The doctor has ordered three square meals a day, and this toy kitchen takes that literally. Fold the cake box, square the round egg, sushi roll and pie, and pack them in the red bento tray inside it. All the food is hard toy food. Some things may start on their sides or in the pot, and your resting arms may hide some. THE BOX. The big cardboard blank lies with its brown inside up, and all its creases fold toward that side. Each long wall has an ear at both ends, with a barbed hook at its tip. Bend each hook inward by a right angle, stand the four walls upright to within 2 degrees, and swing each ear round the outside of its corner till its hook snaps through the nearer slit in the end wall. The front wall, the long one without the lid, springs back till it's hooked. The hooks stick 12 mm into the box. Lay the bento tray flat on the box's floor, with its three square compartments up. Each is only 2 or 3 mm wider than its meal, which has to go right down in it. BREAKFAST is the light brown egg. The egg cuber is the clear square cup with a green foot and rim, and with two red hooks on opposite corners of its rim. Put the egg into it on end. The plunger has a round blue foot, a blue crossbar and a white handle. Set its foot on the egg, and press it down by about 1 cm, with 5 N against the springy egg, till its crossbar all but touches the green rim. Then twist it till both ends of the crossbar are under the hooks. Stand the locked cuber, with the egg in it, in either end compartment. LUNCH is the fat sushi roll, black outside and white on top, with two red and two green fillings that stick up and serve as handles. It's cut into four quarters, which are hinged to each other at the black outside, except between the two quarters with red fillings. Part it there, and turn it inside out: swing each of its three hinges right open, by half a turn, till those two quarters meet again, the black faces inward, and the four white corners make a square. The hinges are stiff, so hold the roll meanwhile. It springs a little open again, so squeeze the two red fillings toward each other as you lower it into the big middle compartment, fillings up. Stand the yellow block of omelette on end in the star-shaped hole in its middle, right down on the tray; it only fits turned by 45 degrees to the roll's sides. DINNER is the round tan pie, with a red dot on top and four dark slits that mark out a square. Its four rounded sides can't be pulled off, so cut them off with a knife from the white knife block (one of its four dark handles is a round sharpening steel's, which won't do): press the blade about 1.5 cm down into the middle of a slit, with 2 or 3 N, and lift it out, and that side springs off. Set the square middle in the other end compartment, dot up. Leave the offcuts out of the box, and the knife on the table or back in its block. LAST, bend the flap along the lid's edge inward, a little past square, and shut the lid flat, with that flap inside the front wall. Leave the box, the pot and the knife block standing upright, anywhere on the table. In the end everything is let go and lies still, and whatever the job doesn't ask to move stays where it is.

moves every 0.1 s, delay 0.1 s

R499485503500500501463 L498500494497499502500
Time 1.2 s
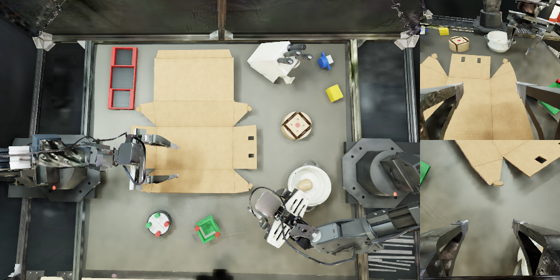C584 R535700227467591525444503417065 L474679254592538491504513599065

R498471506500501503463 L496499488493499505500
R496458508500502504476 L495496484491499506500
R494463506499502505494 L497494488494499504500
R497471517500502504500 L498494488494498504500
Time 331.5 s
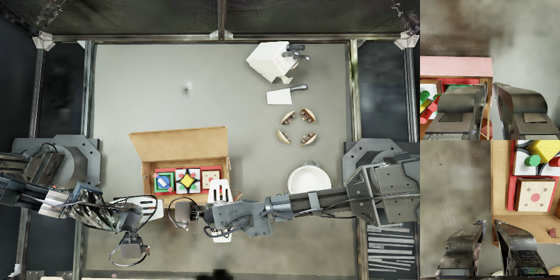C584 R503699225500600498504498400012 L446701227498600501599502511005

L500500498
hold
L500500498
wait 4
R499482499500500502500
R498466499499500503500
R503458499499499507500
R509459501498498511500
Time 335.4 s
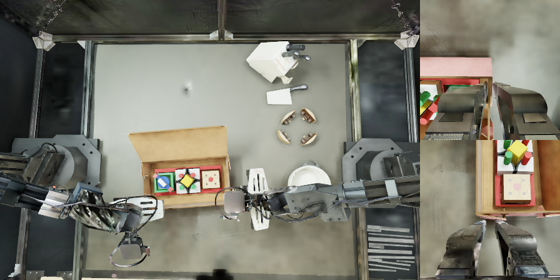C584 R511699232447585497505500400012 L447701226498600501599502511005

R492502502
R492501502
R493499502
R492499502
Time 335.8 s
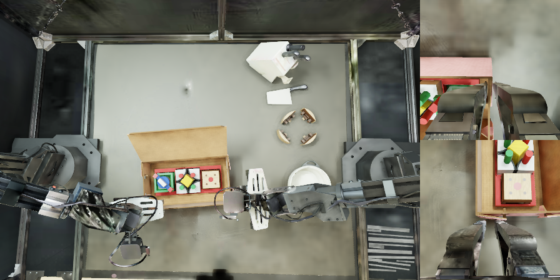C584 R511700232448585497505500400012 L447701226498600501599502511005

R493499502
R493499502
R494500502
R496500501
R497500501
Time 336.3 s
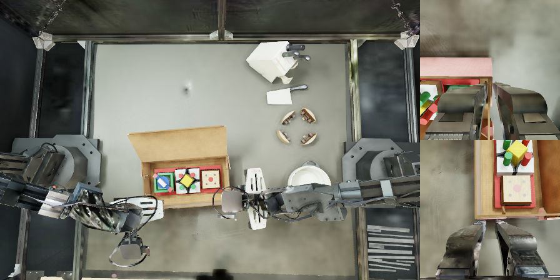C584 R510700232447585498504500400012 L446701226498600501599502511005

R498499501
R498499500
R498499500
R498499500
R498499500
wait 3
R498499500
L500500500500500500514
L500500500500500499514
L500500500500500500511
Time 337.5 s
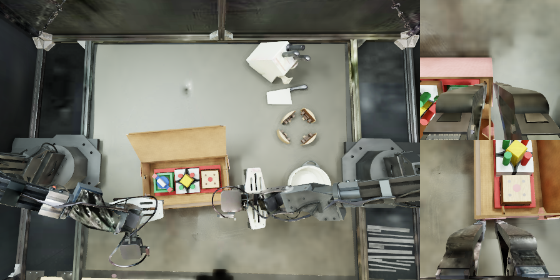C584 R509700232447585498504500400012 L447701226498600501599501511016

hold
hold
hold
R502500500
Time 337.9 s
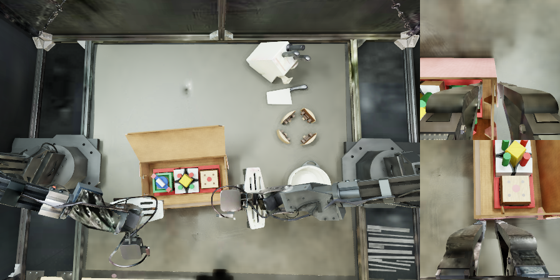C584 R509700232447585498504500400012 L447701226498600501599502511017

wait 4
R515490505500498500500 L503482499499500498500
R528479510500496502500 L505465498498500497500
R523467510499498509500 L507447497498498496500
R513462506497500516500 L505440498498497496500
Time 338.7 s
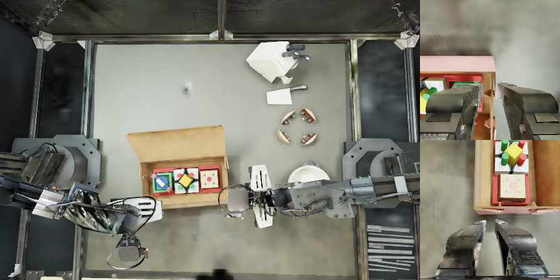C584 R514693235443582496507500400012 L447693226499600501599501511017

R505462502496500521500 L503437499498489495500
R503465502495500522500 L501437500497483494500
R502467505494501521524 L502436501497481493500
R501469510493502521524 L502437502497481493500
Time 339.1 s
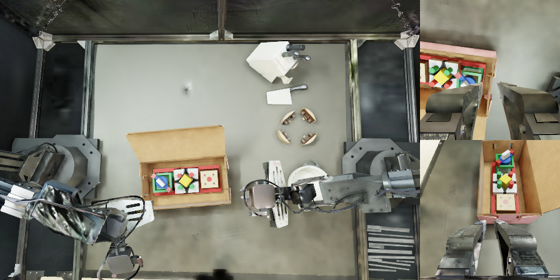C584 R515678235423563492508496400021 L447672226503600499596498529017

R499471520491504520514 L507441509496480493483
R498474529490505519500 L512445518496480492483
R497487536490504514500 L518460527496481493493
R496498539491503510500 L521474532497483495500
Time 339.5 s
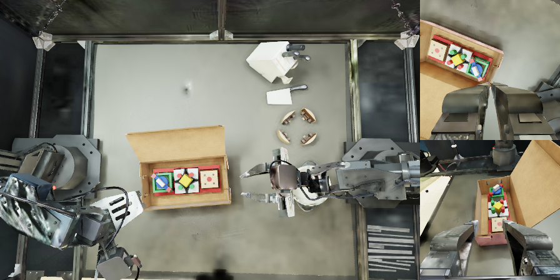C584 R514666245409540491503484401035 L450655231510599496586493551000

R497507536491502506500 L520484531497484496500
R496508535489501504500 L521490531497485496500
R495507536487500503500 L522494531496486496500
R493505538486500504500 L523495533496486496500
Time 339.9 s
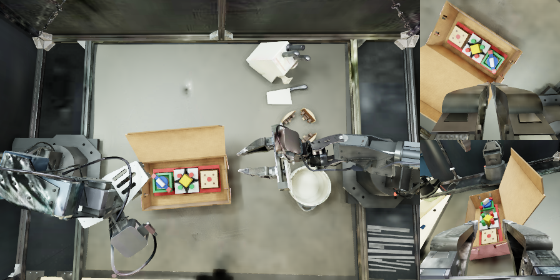C584 R512666258406531489502471404035 L457652242514599495575492566000

R494503525491500503500 L516497523498490497500
R494504524490498502500 L517497523498490496500
R493504528487496501500 L520497527497489496500
R494504535486496501500 L522496533496487495500
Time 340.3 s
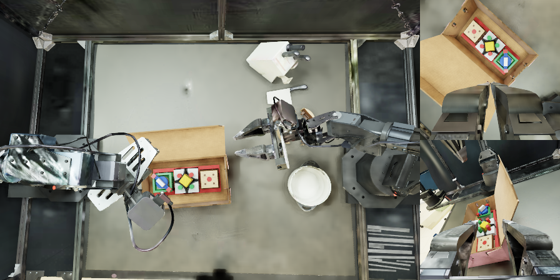C584 R510666268405525483505458409035 L462652251518598494565493576000

R497504524491498501500 L523496535496486495500
R498505509496499500500 L524496535496485495500
R499505499 L523497533496486496500
R500509498 L522496535495486496500
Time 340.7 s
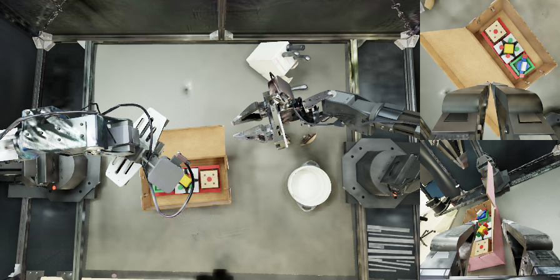C584 R509666275405523481506452413035 L469652262522597492551495586000

R501514497 L523495536495485495500
R501518497 L522495534495486495500
R502515497 L521495532496487495500
R502512497 L519494528496489495500
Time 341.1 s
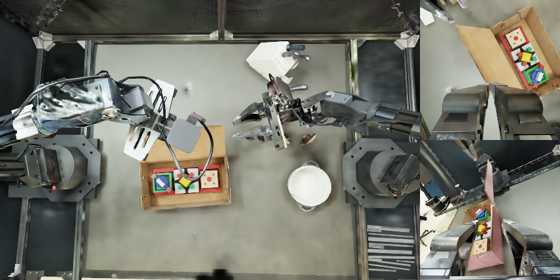C584 R509668275404522481507452412035 L476652274527596490536499593000

R502509498 L517495525497490496500
R502509498 L515494520497491496500
R502508498 L512494516498493497500
R502508498 L508494511499496497500
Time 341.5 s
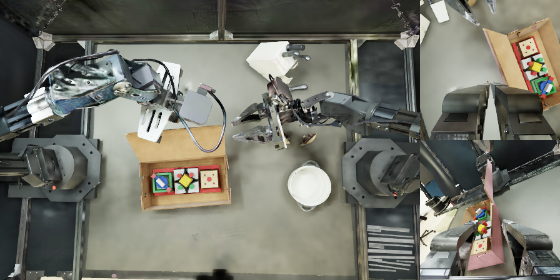C584 R509669275404522480507452413035 L481652281530595490526502597000

R501505498 L504498505500498498500
R500504499 L502501502
R500503499 L501503500
L498505499
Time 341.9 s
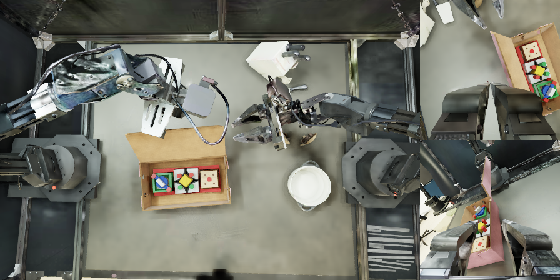C584 R509670275405523481506451413035 L482653282531594490524502597000

L498505499
L498504500500499500500
L498502499
L497501499
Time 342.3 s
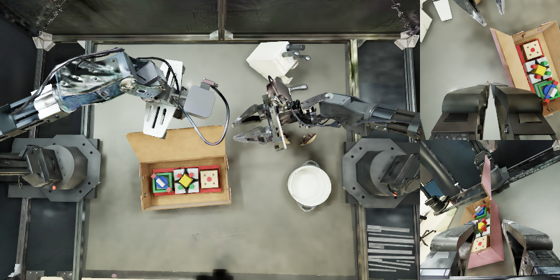C584 R509670274405523480506451413035 L481655282530595489524503597000

L498498499
L499496500
L499496500
L499496500
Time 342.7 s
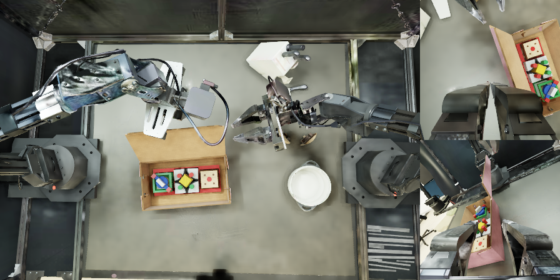C584 R509670274405523480506451413035 L481656282530595489524503597000

L499495500
L500495500
L500496500
L500498500
hold
